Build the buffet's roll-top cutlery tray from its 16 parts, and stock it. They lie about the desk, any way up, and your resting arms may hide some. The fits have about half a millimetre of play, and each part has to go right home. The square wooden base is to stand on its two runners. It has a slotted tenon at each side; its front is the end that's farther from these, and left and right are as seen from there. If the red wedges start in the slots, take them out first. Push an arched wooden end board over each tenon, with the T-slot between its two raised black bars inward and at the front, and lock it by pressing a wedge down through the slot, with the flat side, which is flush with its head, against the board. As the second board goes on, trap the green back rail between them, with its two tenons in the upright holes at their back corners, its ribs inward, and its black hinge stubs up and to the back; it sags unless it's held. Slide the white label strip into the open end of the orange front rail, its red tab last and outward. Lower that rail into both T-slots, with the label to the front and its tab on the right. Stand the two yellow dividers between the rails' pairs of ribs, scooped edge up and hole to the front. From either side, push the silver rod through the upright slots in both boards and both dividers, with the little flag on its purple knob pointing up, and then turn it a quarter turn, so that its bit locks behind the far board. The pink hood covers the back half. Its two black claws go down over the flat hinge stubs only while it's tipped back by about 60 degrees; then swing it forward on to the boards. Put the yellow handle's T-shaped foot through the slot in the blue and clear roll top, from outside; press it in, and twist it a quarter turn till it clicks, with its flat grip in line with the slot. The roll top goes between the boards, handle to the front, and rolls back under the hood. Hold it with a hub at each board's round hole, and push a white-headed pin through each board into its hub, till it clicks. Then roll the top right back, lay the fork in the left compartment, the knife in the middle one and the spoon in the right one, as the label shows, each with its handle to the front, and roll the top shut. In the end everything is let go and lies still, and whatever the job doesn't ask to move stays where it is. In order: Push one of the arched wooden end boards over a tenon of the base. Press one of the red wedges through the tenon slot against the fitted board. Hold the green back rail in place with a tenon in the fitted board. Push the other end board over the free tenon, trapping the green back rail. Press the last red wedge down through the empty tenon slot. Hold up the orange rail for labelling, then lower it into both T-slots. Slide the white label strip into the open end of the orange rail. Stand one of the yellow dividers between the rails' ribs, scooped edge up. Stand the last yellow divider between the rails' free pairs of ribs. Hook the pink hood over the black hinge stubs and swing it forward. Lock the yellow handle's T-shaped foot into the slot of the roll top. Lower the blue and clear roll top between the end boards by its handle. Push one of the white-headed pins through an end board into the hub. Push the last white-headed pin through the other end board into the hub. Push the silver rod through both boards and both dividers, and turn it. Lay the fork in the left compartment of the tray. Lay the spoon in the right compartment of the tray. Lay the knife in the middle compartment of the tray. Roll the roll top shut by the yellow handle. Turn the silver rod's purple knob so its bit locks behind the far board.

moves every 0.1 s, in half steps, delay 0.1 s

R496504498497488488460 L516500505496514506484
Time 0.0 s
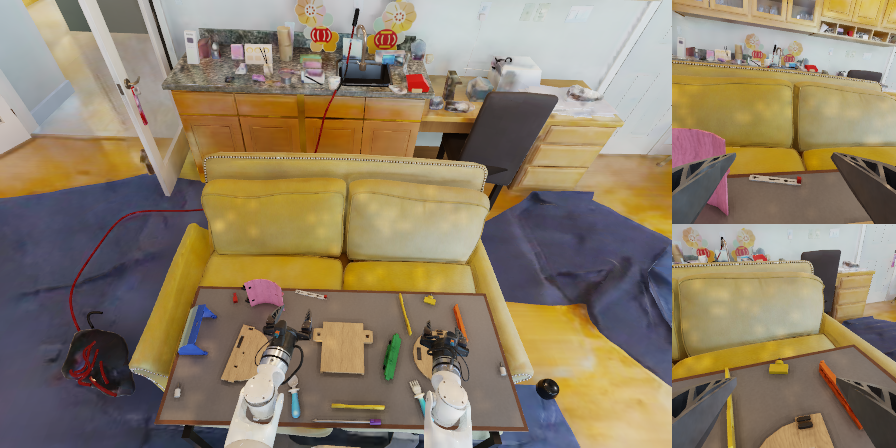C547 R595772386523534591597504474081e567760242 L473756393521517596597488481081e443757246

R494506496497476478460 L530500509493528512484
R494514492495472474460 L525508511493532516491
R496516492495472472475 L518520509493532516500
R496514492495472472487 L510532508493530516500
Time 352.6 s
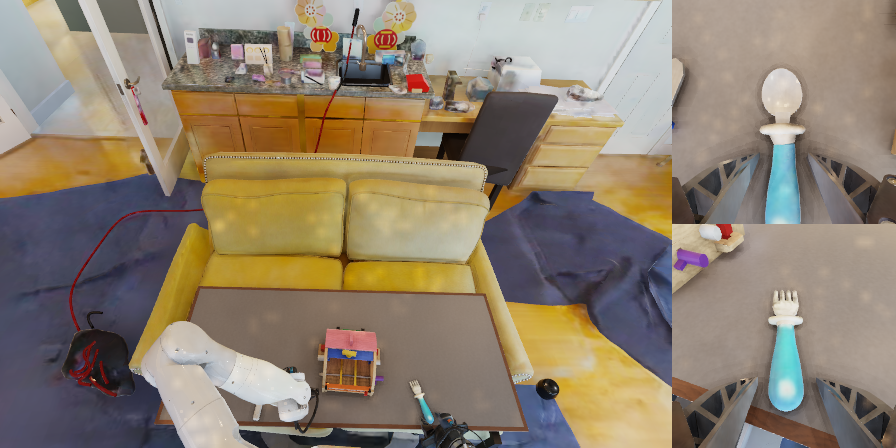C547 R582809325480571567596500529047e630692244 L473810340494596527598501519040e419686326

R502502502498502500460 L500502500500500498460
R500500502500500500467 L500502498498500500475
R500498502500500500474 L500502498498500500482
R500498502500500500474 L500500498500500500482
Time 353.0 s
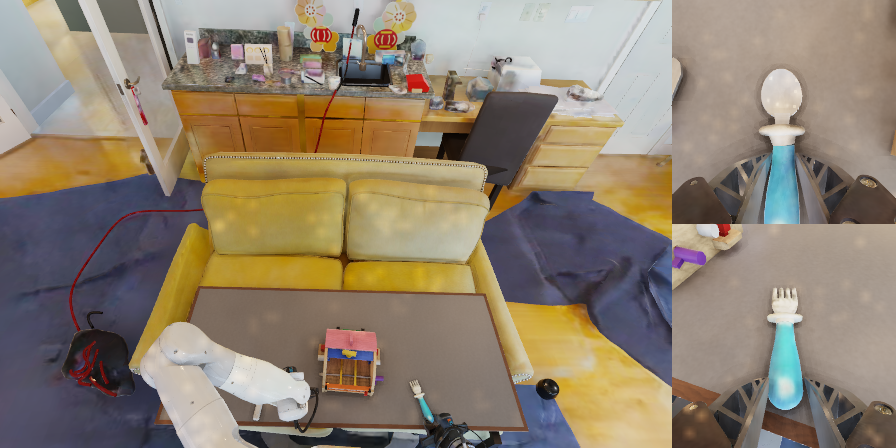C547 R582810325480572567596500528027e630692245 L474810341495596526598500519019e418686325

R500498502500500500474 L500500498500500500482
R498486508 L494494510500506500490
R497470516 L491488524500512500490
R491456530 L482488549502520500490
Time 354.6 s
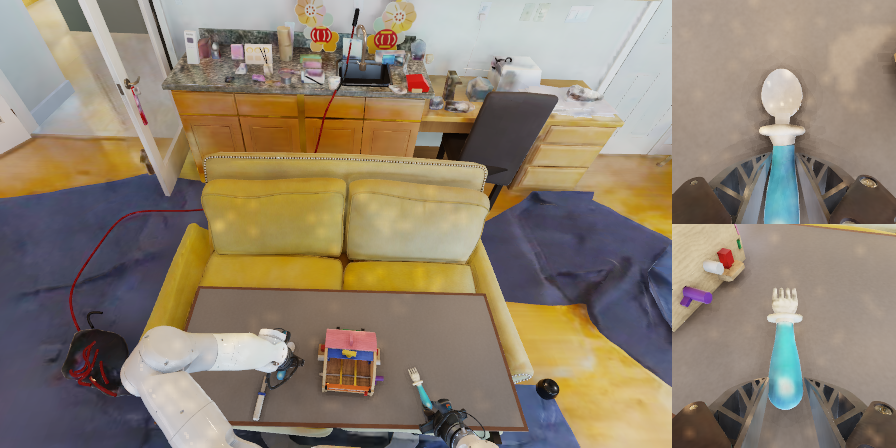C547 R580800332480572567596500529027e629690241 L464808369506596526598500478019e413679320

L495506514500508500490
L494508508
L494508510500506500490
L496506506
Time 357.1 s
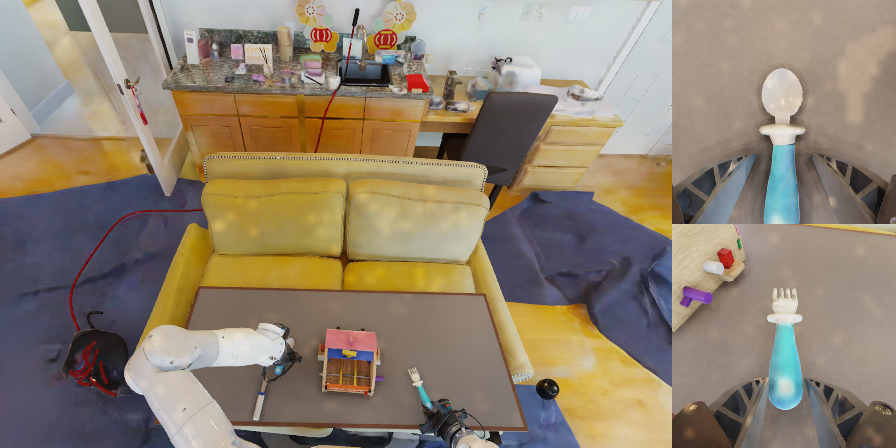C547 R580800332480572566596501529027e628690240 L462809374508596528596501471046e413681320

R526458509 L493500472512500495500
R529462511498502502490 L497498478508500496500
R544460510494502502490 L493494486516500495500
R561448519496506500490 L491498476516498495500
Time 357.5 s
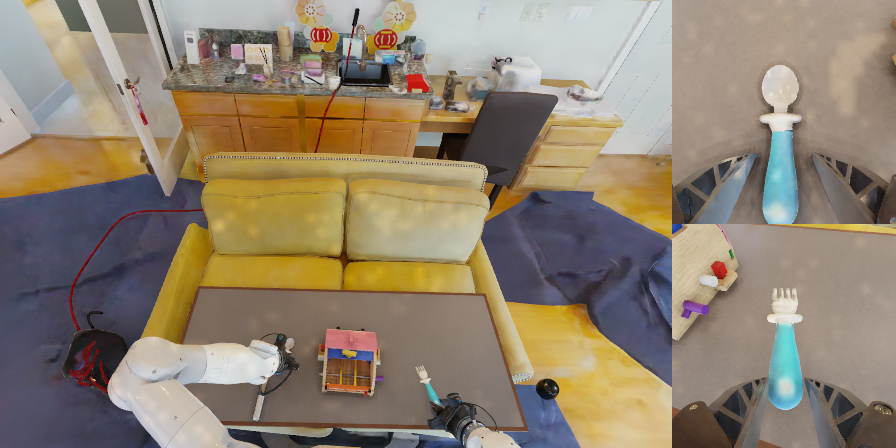C547 R586792332480575563596504526027e624687230 L461808370511591539596501471046e407682314

R539464514 L495500482508498496500
R535458510498504500490e487484485 L495498484510500496500
R536448504492504502490e485480481 L493496484516500495500
R544436506492504502490 L493498474516500495500
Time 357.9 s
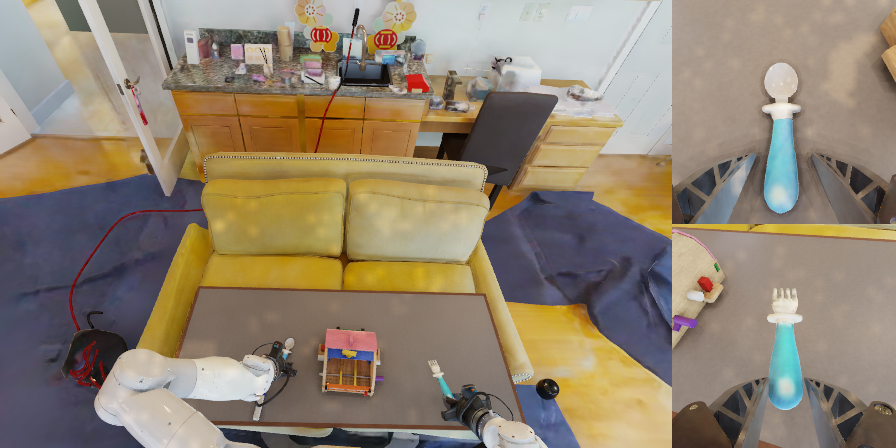C547 R594784334481578560597506523027e621684225 L460808368514586548596500471046e403684309

R530456507 L495500482508500496500
R528452503496504500490 L493502480508498496500e481518469
R526440493492506502490 L493496484516498495500e478522463
R530426499494506500490 L493500474516498495500
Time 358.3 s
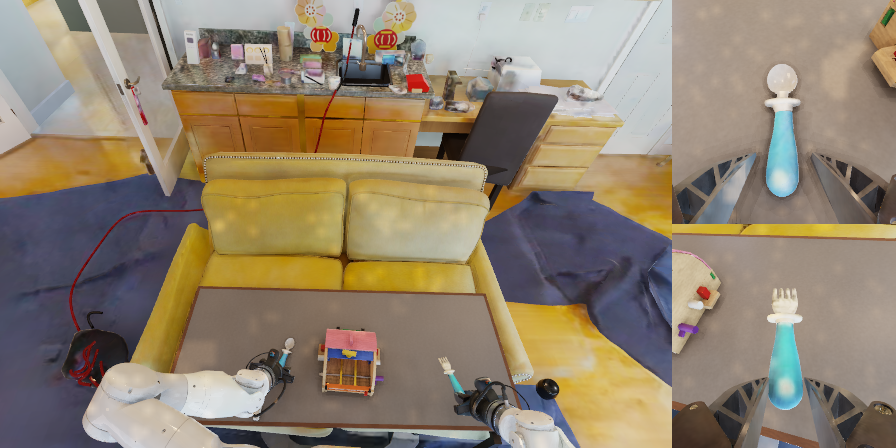C547 R600774333481581556598510520027e618682221 L459807365517581557596500471046e399687303

R520452501 L495502480508500498500
R512448499496504500490 L493502480508500496500
R509436488490506504490 L495498482516500495500
R512422491492506502490e486460495 L491502474516498495500
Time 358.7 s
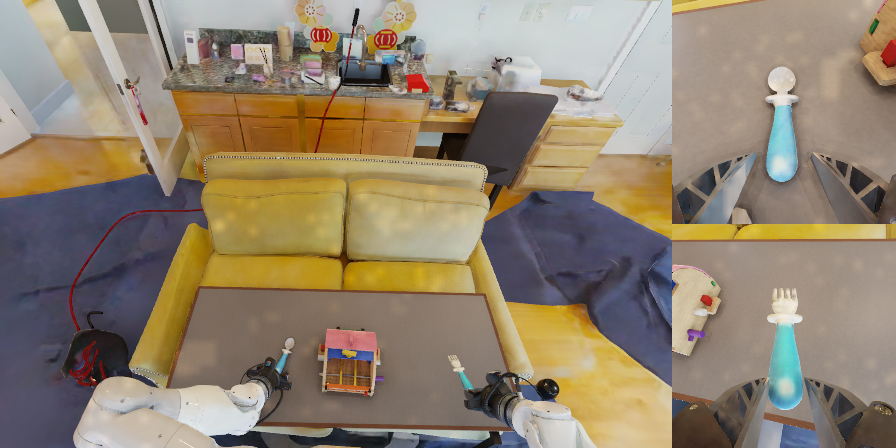C547 R603763331481584551598512516027e615681219 L458806362520574565595500470046e397690298

R512448497e490450502 L495504480508498496500
R492462510494504500490 L496504490
R469456523490506502490
R463446534492504502490e526468547
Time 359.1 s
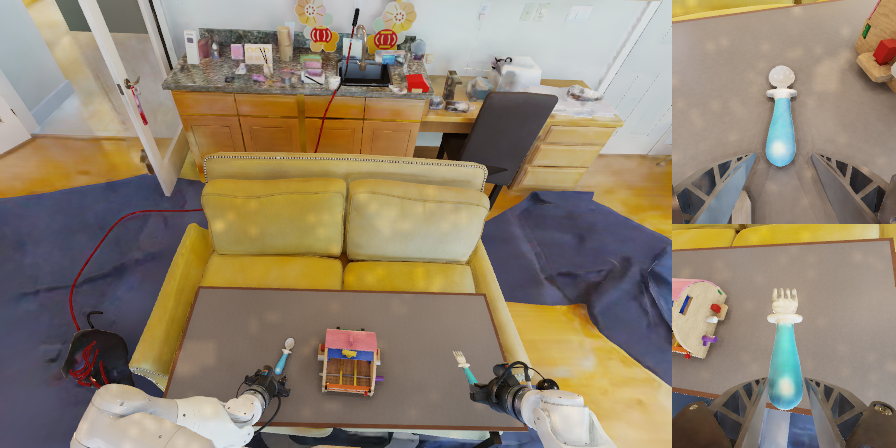C547 R601752332482586547598515510027e615675220 L458806359521570569596500471046e396692295

R456462538496502500490e523452555
R454482542494502498490
R442490543494500500490
R463492530e514476547
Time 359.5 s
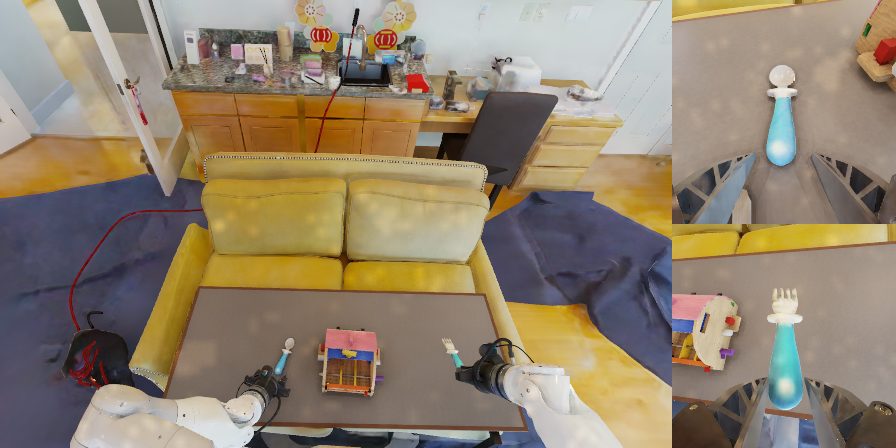C547 R592746340482588543598517507027e621670232 L458806359521570569596500471046e396692295

R463494526498500500490e510472544
R451496528
R438496535498500500490
R457496524
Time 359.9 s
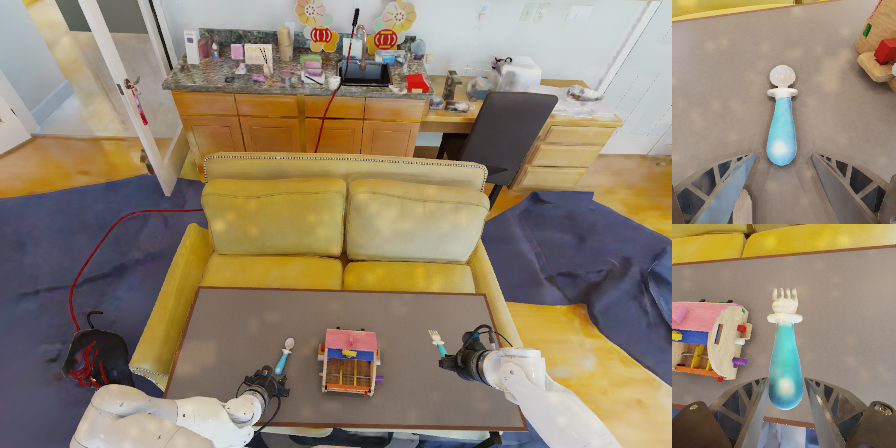C547 R582745346482589542598517506027e626669244 L458806359521570569596500471046e396692295

R455498520498500502490
R443498525e523538571
R431498527498502502490e526570593
R455498516
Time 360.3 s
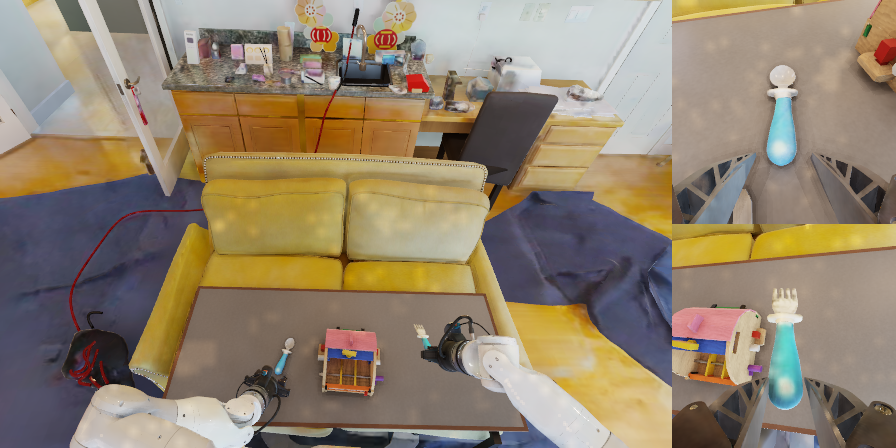C547 R572745350482590540598518505027e630674257 L458806359521570569596500471046e396692295

R451498512e494470550
R439498513498500500490
R426502509496498500490
R454502506
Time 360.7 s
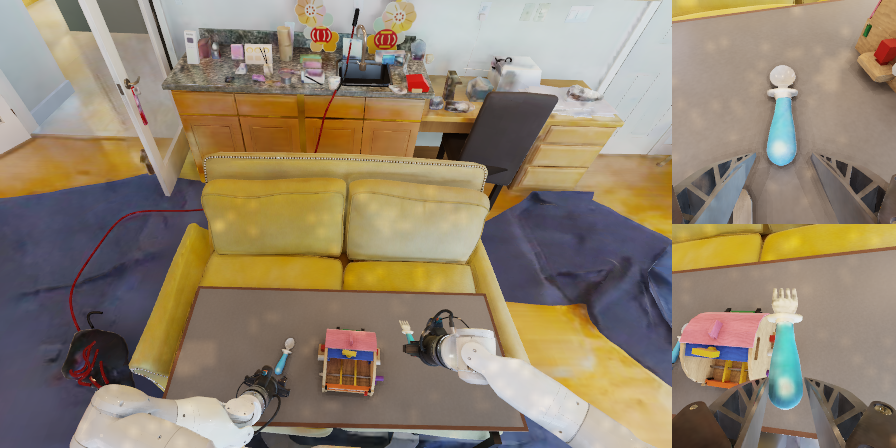C547 R560744353481590540598519503027e628668269 L458806359521570569596500471046e396692295

R454500502498500500490
R438500501
R428500497496500500490
R452500496
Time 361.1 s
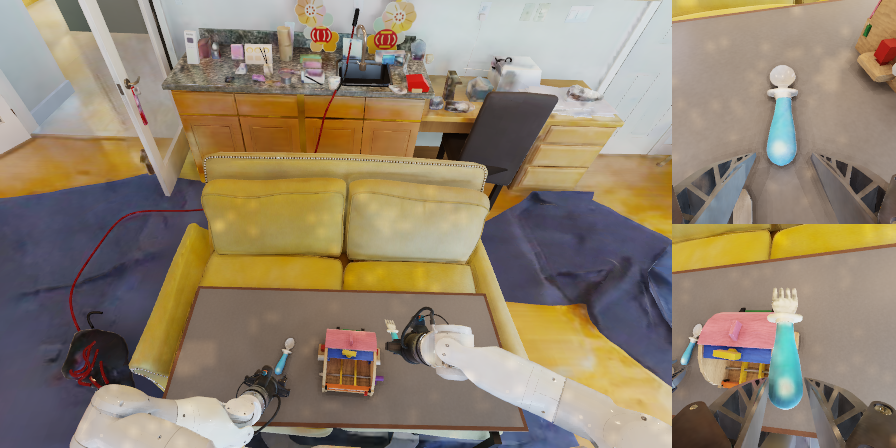C547 R548745353481590538598520502027e621655278 L458806359521570569596500471046e396692295

R452498494e478486539
R437498489498500500490e511558572
R427500481
R445498488498500504490
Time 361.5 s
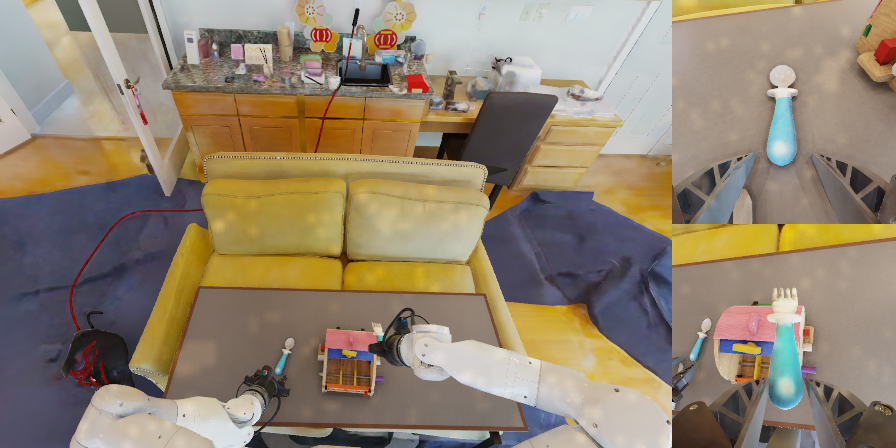C547 R538745352483591537598518501027e618656290 L458806359521570569596500471046e396692295

R445498482496500504490e497564560
R439500475496502504490
R424500467496500506490
R451498478
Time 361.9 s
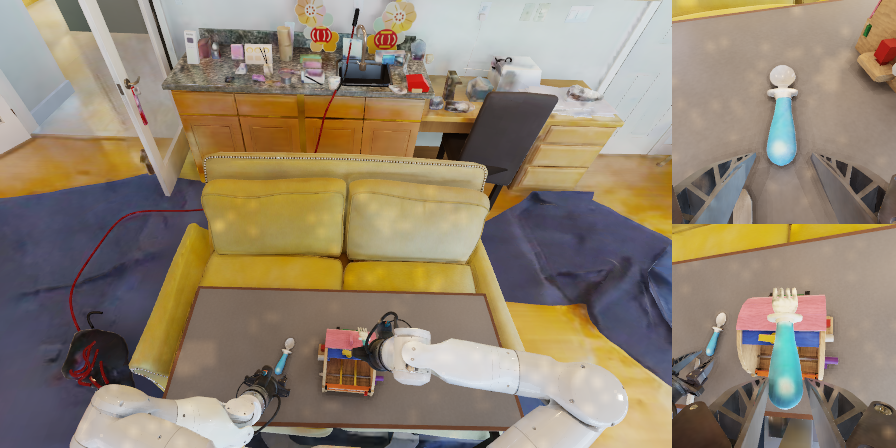C547 R526745348481592535598520499027e617670304 L458806359521570569596500471046e396692295

R455498474496500502490
R448502466500502502490
R459502474
R488500491
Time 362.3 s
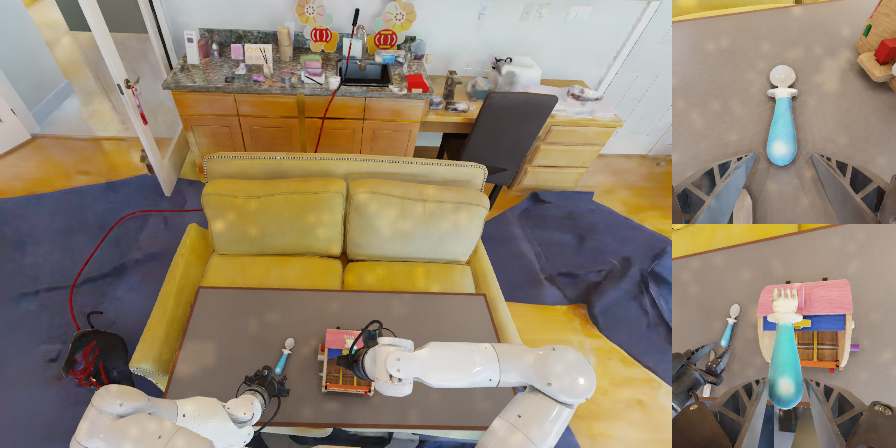C547 R517745342480592534598522498027e611674313 L458806359521570569596500471046e396692295

hold
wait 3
R502508498496484500490
R506518494492470498490
R510524496492468498490
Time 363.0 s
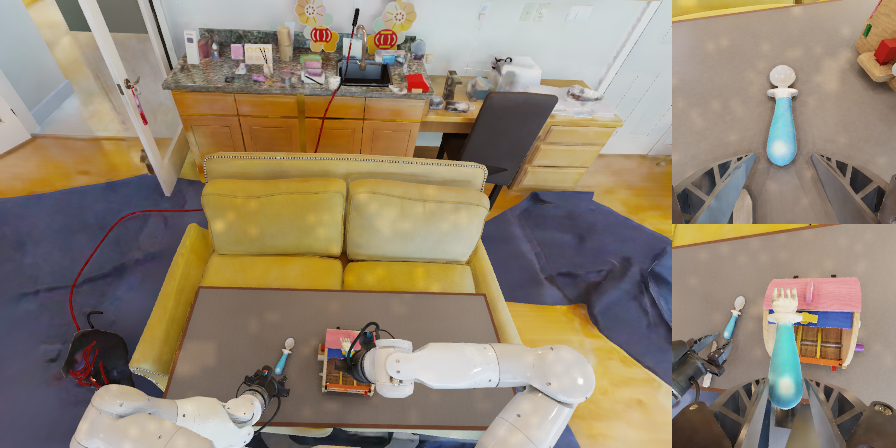C547 R516746340478592531597521507027e611674313 L458806359521570569596500471046e396692295

R510524494492466498490e517482473
R510526494490466498490e513472475
R514522497492468498490
R514522497492468498490
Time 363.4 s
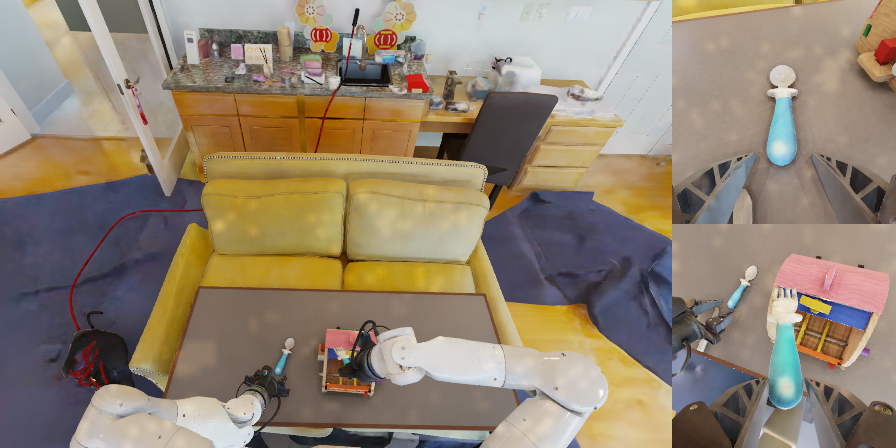C547 R518751339472594519593521531027e614673309 L458806359521570569596500471046e396692295

R512524493490466498490e500488496
R510526494490466498490e494480498
R512524497492466496490
R512522495492466498490
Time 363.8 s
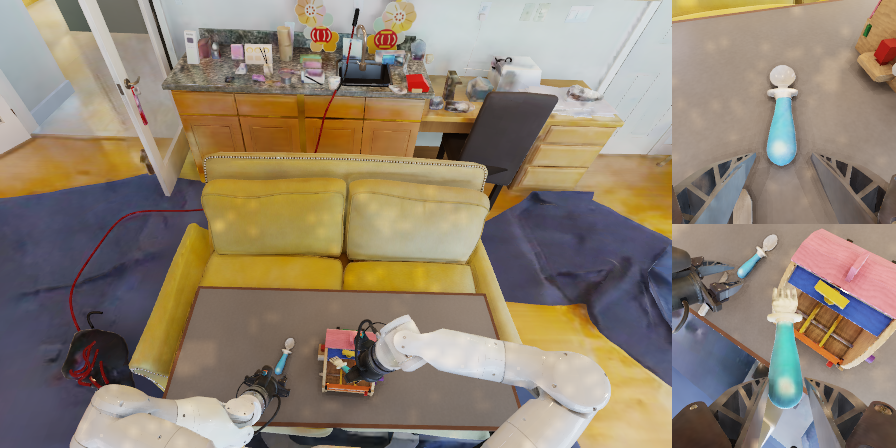C547 R520756337471595505582522553027e615672308 L458806359521570569596500471046e396692295

R510524494490466498490
R498528502494498500490e486482509
R486534511498528504490e486468505
R492536510500536502490
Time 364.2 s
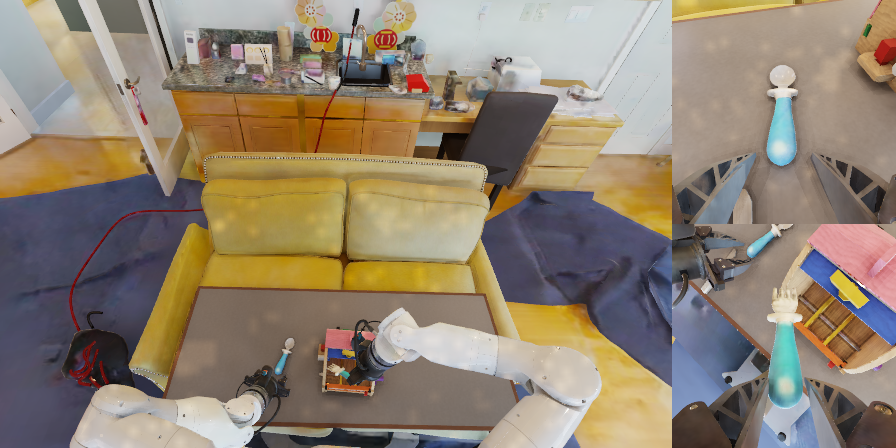C547 R520761337470595498576525559027e613673310 L458806359521570569596500471046e396692295

R490538504498536502490
R490538504498536502490
R490540502496536502490
R488540505496536502490
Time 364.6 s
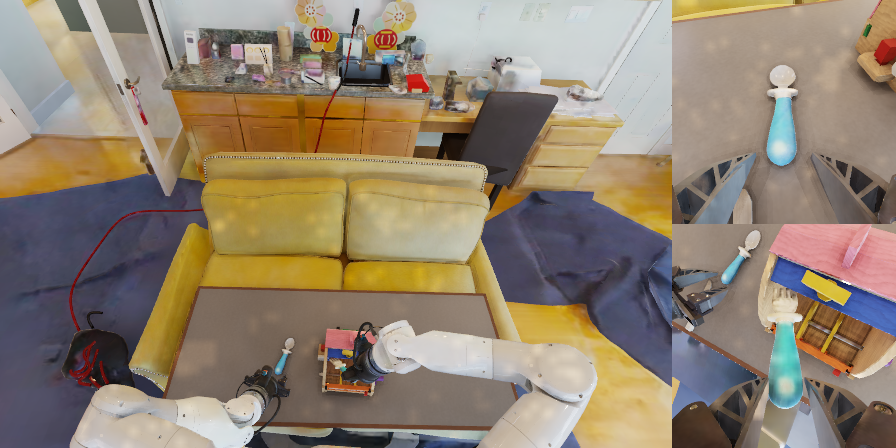C547 R518768341468595507589527536027e612673312 L458806359521570569596500471047e396692295

R488540505496534502490e481504521
R484544507506528502490e477504525
R483548513518524501490
R480546507518520501490
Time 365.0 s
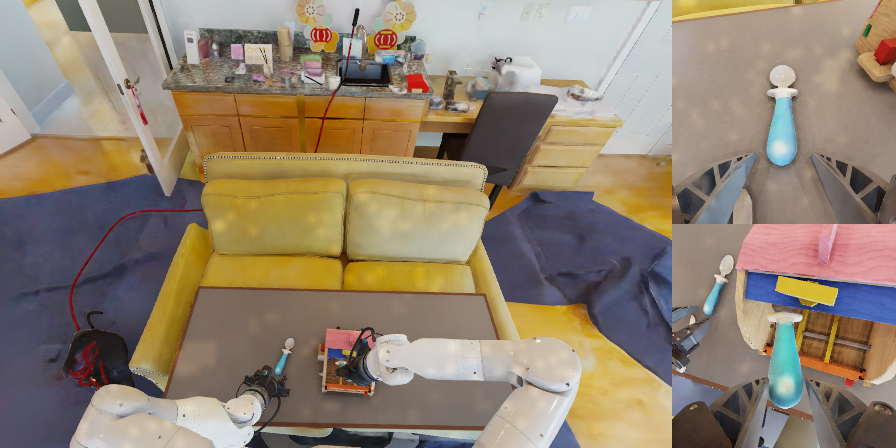C547 R515776344469593519595528514027e608675316 L458806359521570569596500471047e396692295

R486542501512516499490
R488534503510512500490e459496530
R494520498506506500490e467480520
R496514502506504500490
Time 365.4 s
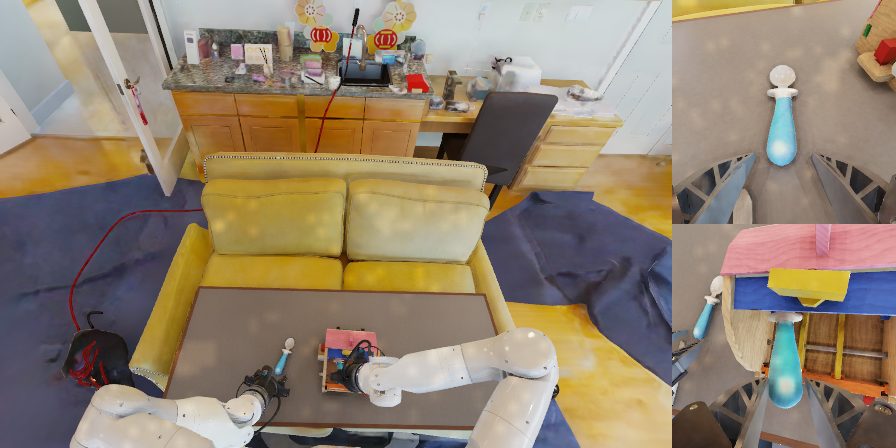C547 R512783346471590532596528506027e602677322 L458806359521570569596500471047e396692295

R494516506508506500490
R494518500506506500490
R496518500504506500490e469490517
R496516500504506500490e465484518
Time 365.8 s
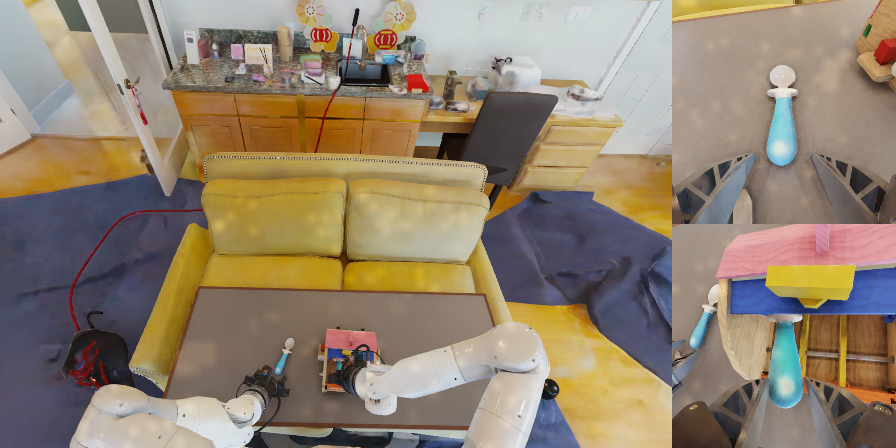C547 R511785347473588538596528503027e597677325 L458806359521570569596500471047e396692295

R496514506506504500490
R496512506506504500490
R498510502
R500506498e488494505
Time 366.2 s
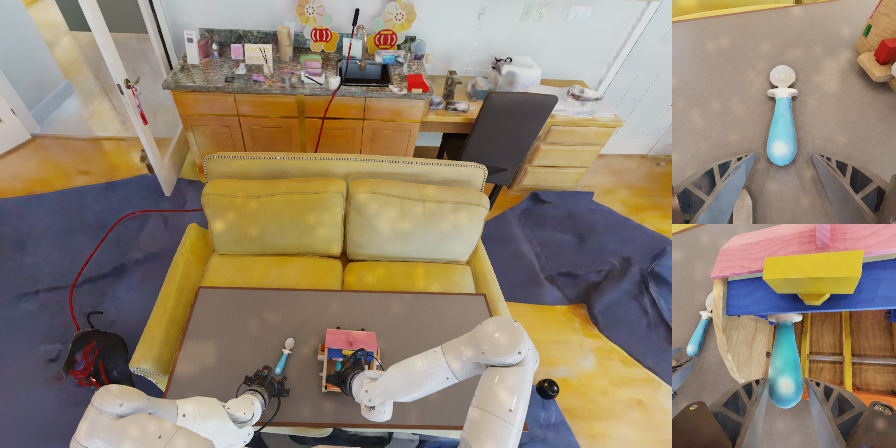C547 R510787348474587542596529501027e592676327 L458806359521570569596500471047e396692295

Re492492502
hold
hold
hold
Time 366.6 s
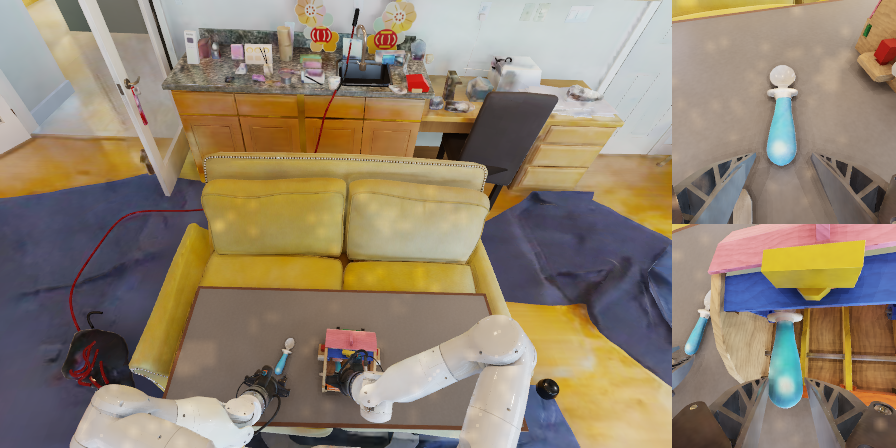C547 R510788348474587542596528501027e591676328 L458806359521570569596500471047e396692295

R495512512504506500490
R489524523508510500490
R489534523508512500490
R489534523508512500490e447522522
R491532522506508498490e451514518 L500504506496502502500
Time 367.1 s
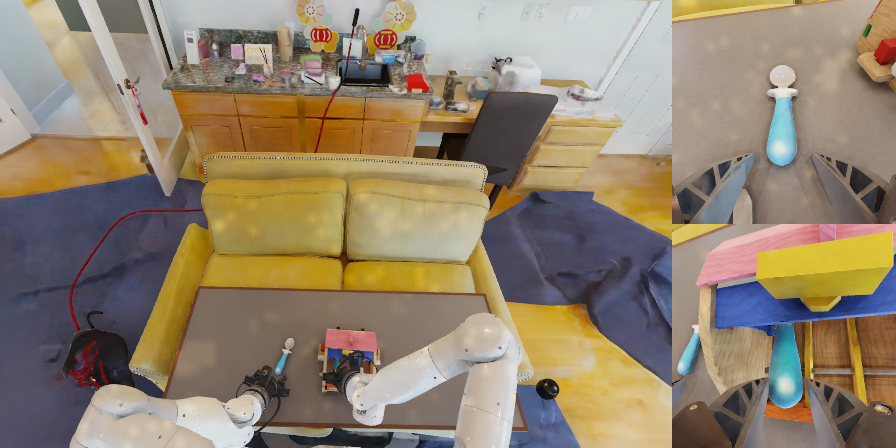C547 R508792353477584549596529495027e585680331 L458806359521570569596500471047e396692295

R493528522506506498490 L501510512494504502500
R499522516 L503506516
R500516504 L501504512
R500508502 L502508508
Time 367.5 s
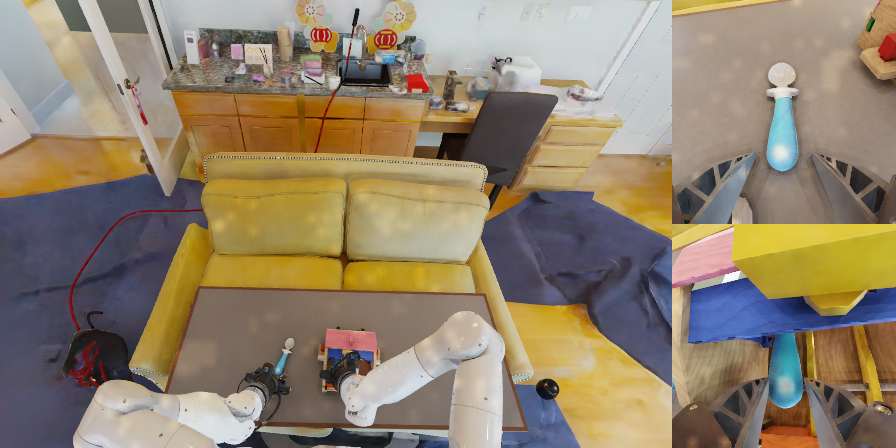C547 R507797357480583553596528492027e578682333 L458808361521572566595500470047e396691297

R498504498 L503512512
R498502498e490490500 L502510510
Re490490500 L502504506
R502500502500498500514 L502502502500500500460
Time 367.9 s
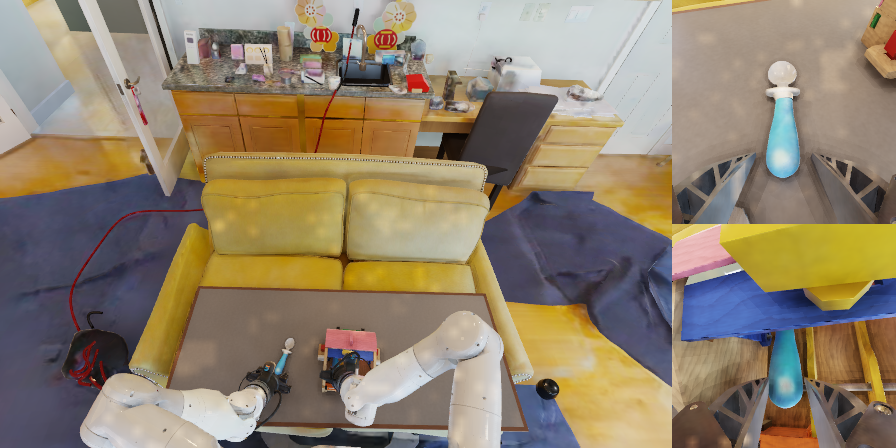C547 R507797357480583552596528492027e578682334 L458809362521572566595500470047e398692300

R500500500500500500506 L502502502500500500460
L500500502500500500468
L498500502500500500474
L498500502500500500474
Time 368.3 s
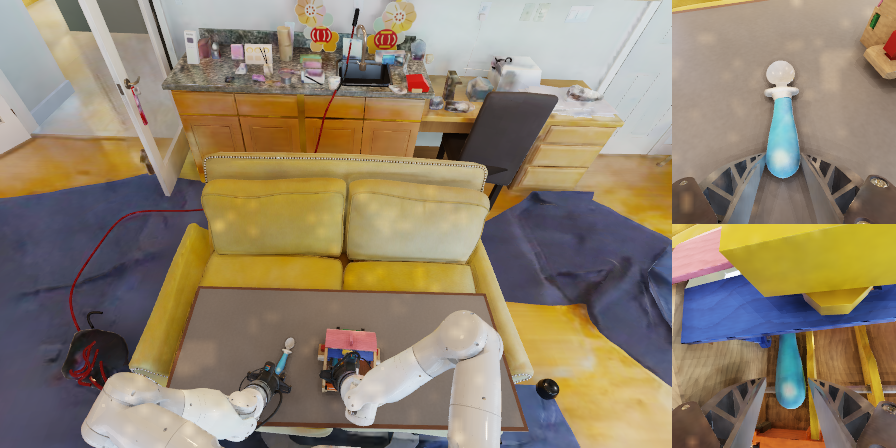C547 R507797357480583553596528493033e577682334 L459809362521572566595500469027e398692301

L498500500500500500474
hold
R504490492 L500482504
R505480488 L502464508
R511458477 L507446516
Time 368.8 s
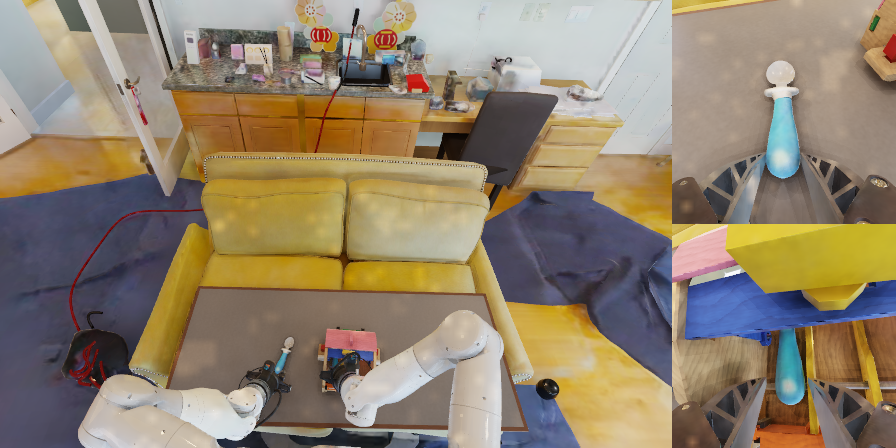C547 R507796356480583552596528493033e578681333 L458807363521572566595500469027e397691298

R515444469 L509438522
R507462480 L507458516
R502486494 L504484506e493508480
Le498508490
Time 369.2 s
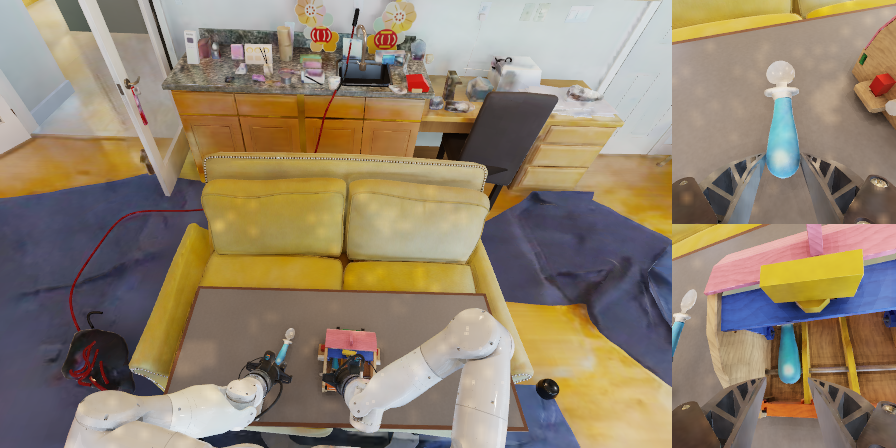C547 R509789352480583552596528493033e580675332 L459798366521572566595500469027e394689291

hold
hold
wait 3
R506470502500484496500 L504472490488512505490
R514440503498468492500 L507446482476522507490
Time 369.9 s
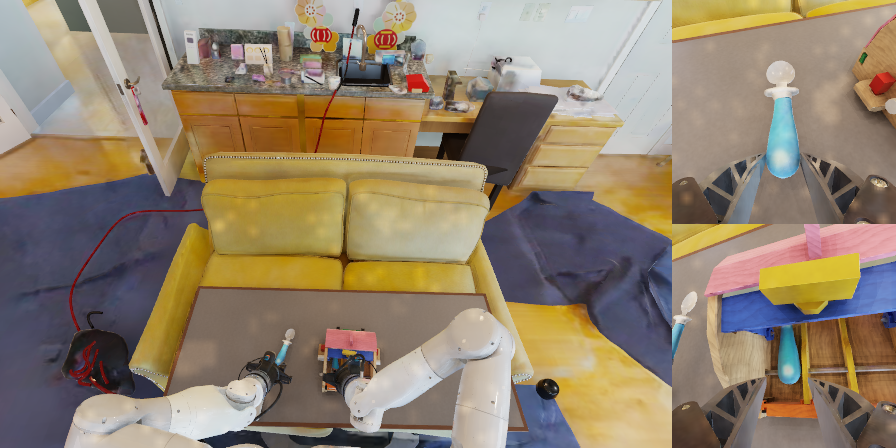C547 R509788351479583551596527495033e582673330 L459798365522574564595500467027e393691287

R517418513502464490500 L511422487474524503490
R519416511504464490500e569440439 L511416485472526503490e500544446
R517418511502462490500e573452433 L504406494476526505490
R517418511502464492500 L502416496478526507490
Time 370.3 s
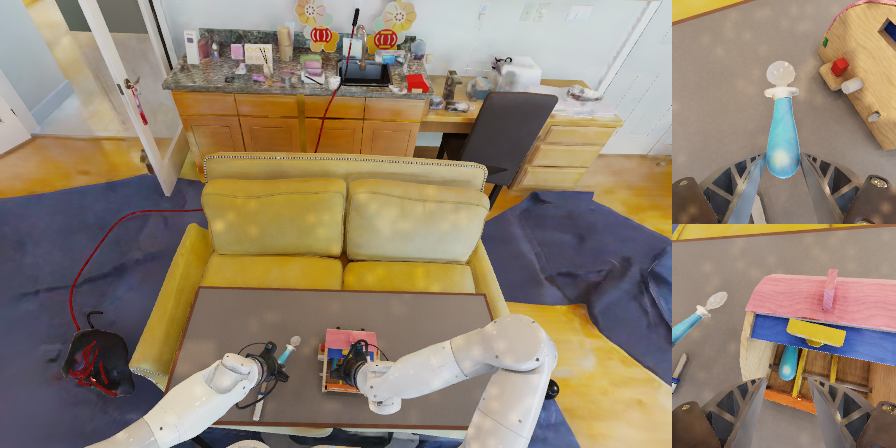C547 R513773351473586543596519521033e594660320 L461786359529586542587495451027e391699271

R521418515504464492500 L502424492476526509490
R531422517502464492500 L500424492476526509490
R547434522502464490500 L500426492476526509490
R557442527502464490500 L491434484474524511490
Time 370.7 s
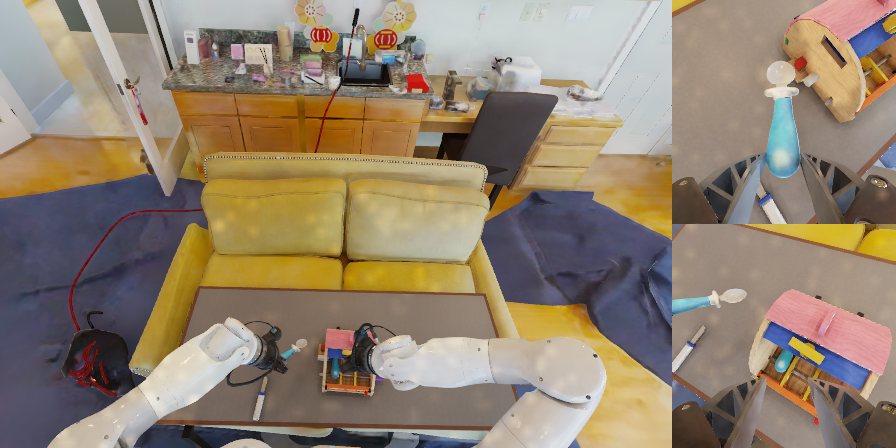C547 R519758353468588535587513547033e605653305 L463770356531593520576488436027e393687281

R563462525502466492500 L499442484474522509490
R567474527502470492500 L505450486476522509490
R547488516500482494500 L504468496486514507490e550418538
R539492518500484496500 L526484491494500504490e535446520
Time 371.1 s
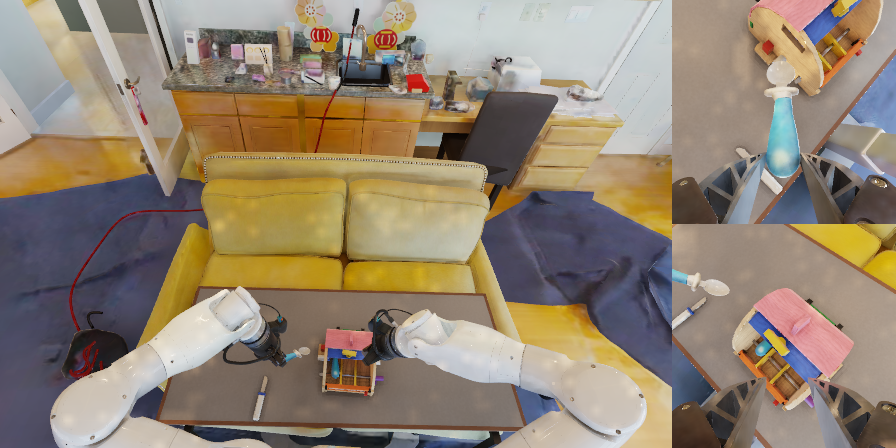C547 R531751356467590527574507567033e615655295 L465759352528596498565480427027e401664292

R545498514500478494500 L547494476496490502490
R553500518500478494500 L562494465496492502490
R530502509498486498500 L537498478e537452510
R530502509498486496500e494484494 L539500482498496502490e551440512
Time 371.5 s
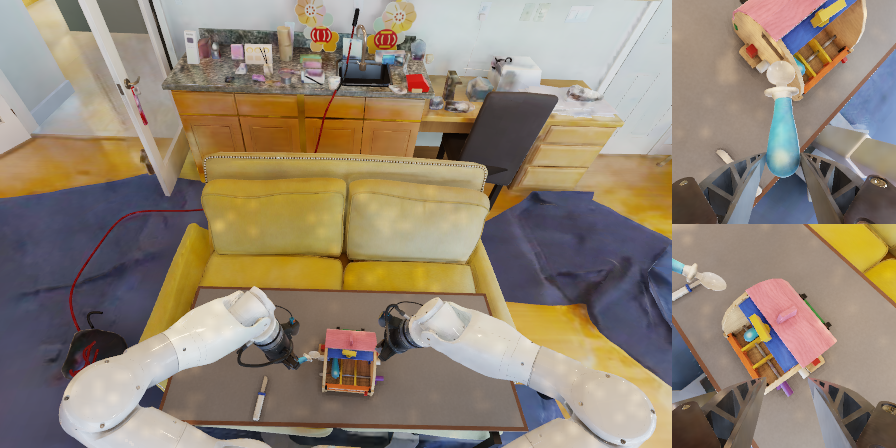C547 R539750359467592522563504577033e618658292 L474757347527596496569478431027e407655296

R543504510498480494500e488474493 L549502476498490502490
R557500517500478492500 L561504467496492504490
R537502512500488494500 L537502480e555454512
R533500511500486496500 L537504484498496502490e559456511
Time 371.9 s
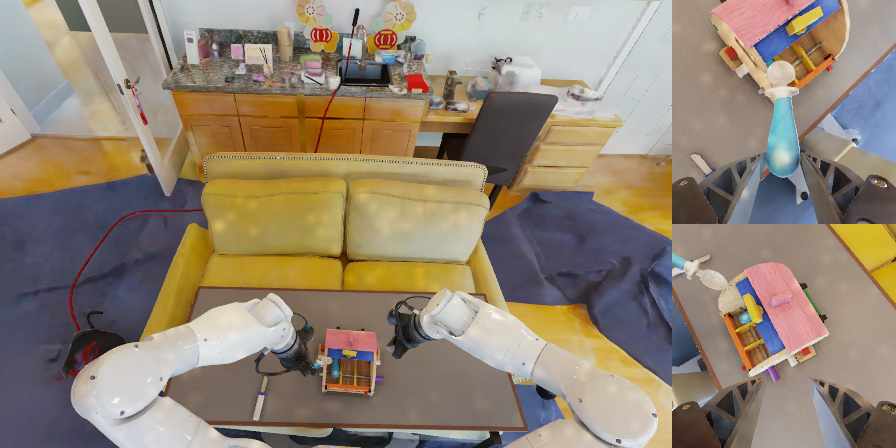C547 R547750361468593517553503585033e617656291 L484758342526596496572477435027e418645299

R543500510500478494500e486480499 L551506480498490502490
R557500517500478492500e484476501 L561508471498492502490
R539500512500486494500 L537506480
R539502512500486494500 L536520490500490500490
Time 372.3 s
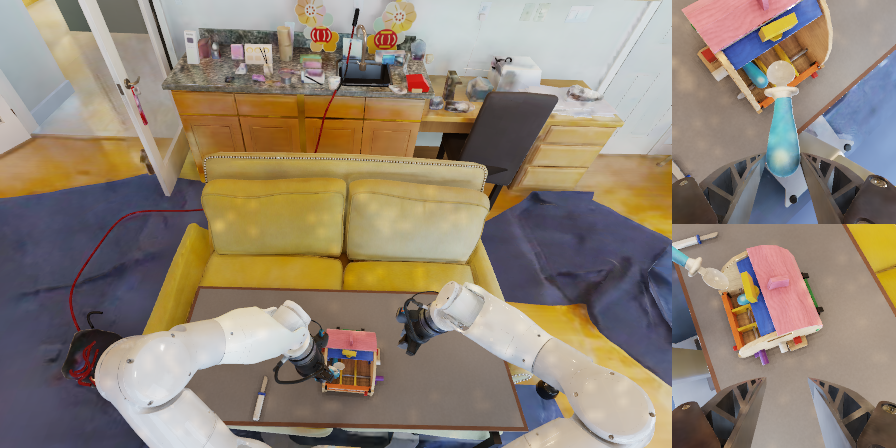C547 R555750363469594512540501592033e615653292 L495759338526596496576477439027e430638302

R547502512500476492500 L550536498502480498490
R555502516500476492500 L552540492500480498490
R555506514500478492500 L546546498502480498490
R557510511498478492500 L544552506502478496490
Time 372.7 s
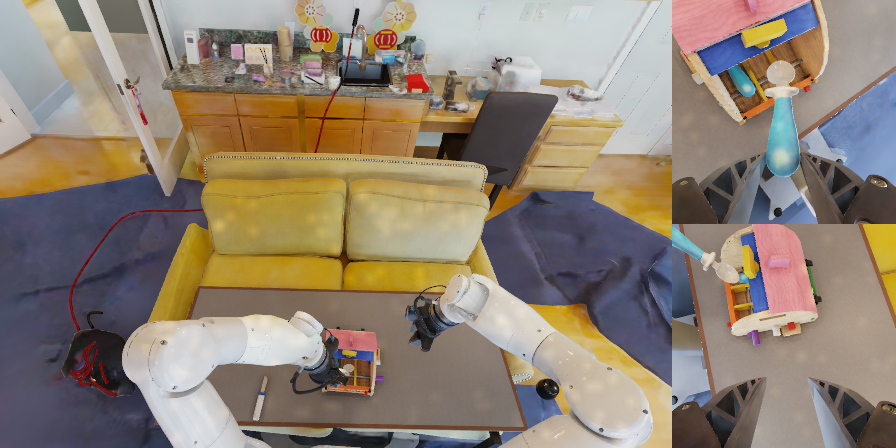C547 R564750366472596508524499597033e614652293 L505765338528596500583476450027e438637308

R555510512498476492500 L544556504502476496490
R534508508500486494500 L526534503502486498490e502534540
R536514508500484494500 L526534505504486498490e490544543
R548522510498474492500 L541544514506476494490
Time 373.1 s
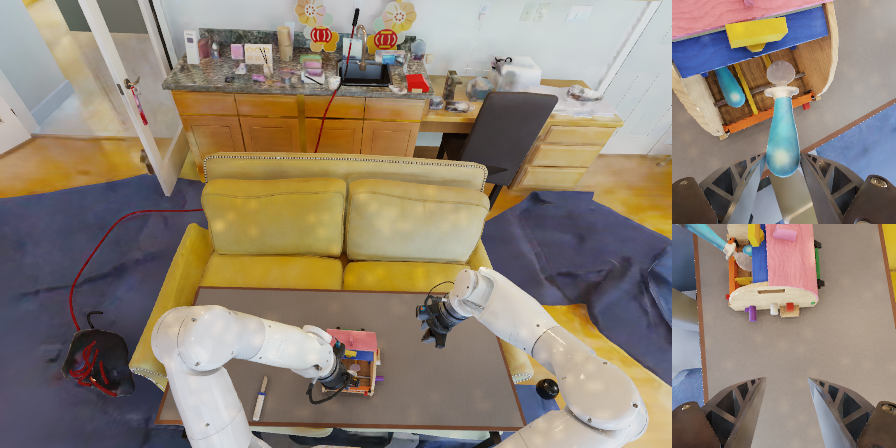C547 R573751368475597504510499599033e612652295 L512774339530595507589475461027e443643317

R553524512498478490500 L538546506504478496490
R544530510498480492500 L525536511510482498490e496556542
R536534506498478492500 L519526517514484497490e480560537
R534534504498482492500 L520522507512486495490
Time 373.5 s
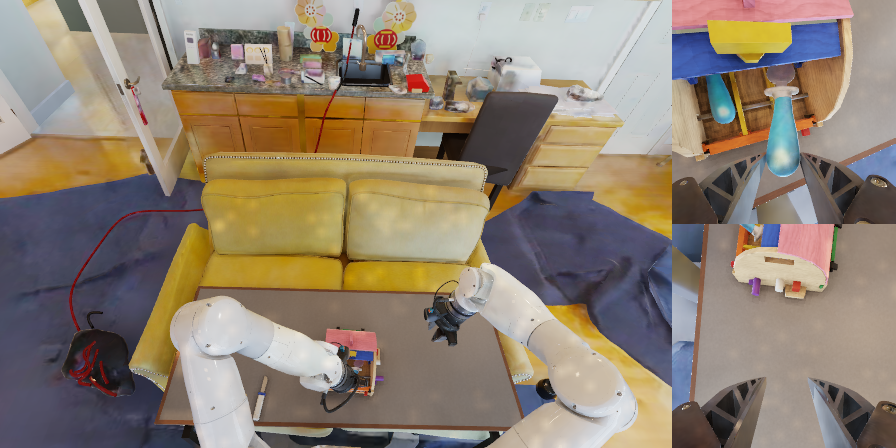C547 R581756370480598500493499600033e611654299 L518782343531593518593474473027e444652326

R526526503498486494500 L516516505510488496490
R516516499498492496500 L510516506508490498490e491546522
R506508498 L508516508508490500490e483556523
R502504498 L512514505506490498490
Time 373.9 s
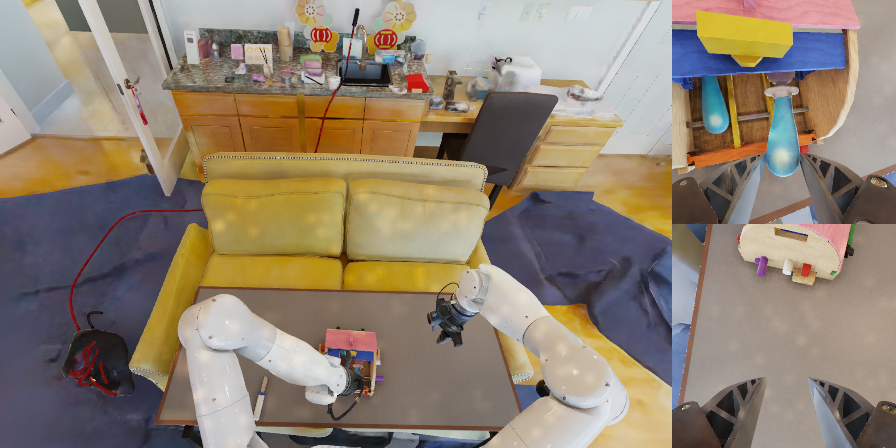C547 R585760371483598498485500599033e610655302 L521786345531591528594474479027e443661331

L510510506506492498490
L508510508508494498490e495538514
L508510508508494498490e491546514
L508512504504492498490
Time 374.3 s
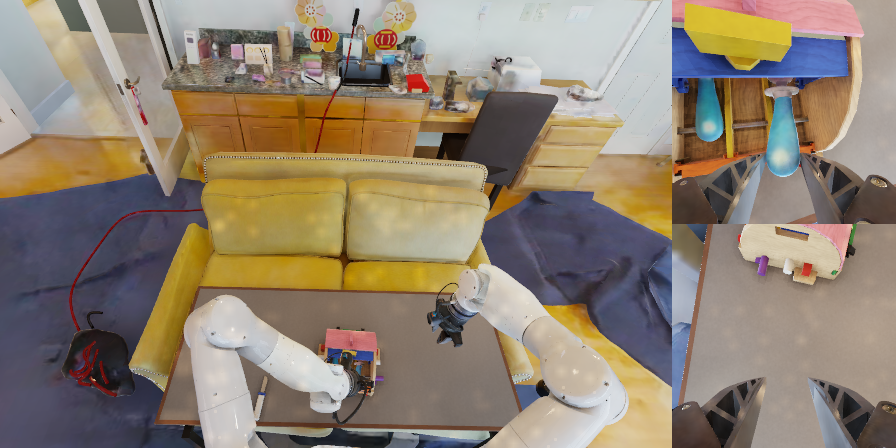C547 R585760371483598497484500599033e610655302 L522788347531589535595474483027e443668334

L504506502
hold
hold
hold
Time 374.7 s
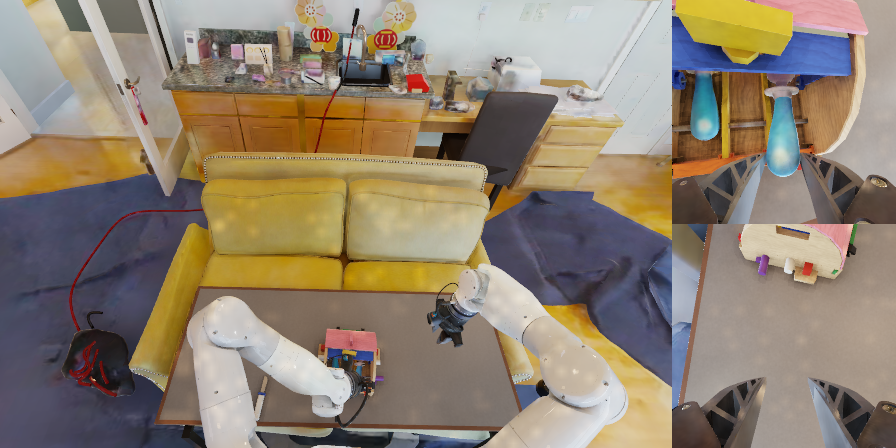C547 R585761371483599497484500599033e610655303 L523789347531588536595473485027e443672335

hold
L509508514504496498490
L517518525508490496490
L519524527508488496490
L519522527506490496490e509550514
L517522527506492498490e502548510
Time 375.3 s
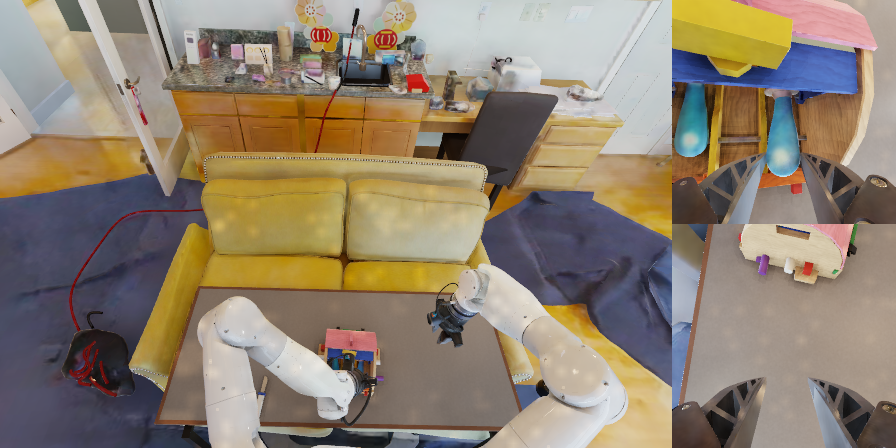C547 R586761371483599497484500599033e610655303 L526792351530585543595471490027e447676338

L511524526504494498490
L507520516
L500514510
L498508502
